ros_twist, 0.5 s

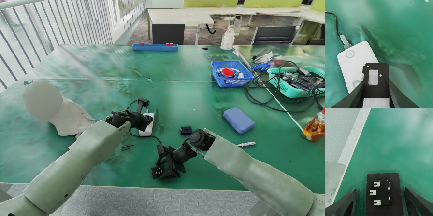R 489 66 17, -19 72 -67, 98 20 -6, 62. L 728 135 65, 67 -40 -62, -51 -86 1, 30. Base. Camera 155 61 624, 77 0 -64, -1 -100 0

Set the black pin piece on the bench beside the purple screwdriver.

right_twist: {linear: {x: 0.001, y: 0.001, z: 0.005}, angular: {x: 0.01, y: -0.01, z: 0.00}}
right_gripper: {position: 0.018}
left_twist: {linear: {x: 0.008, y: 0.011, z: 0.000}, angular: {x: 0.01, y: -0.02, z: 0.02}}
left_gripper: {position: 0.000}
cmd_vel: {linear: {x: 0.000, y: 0.000}, angular: {z: 0.000}}
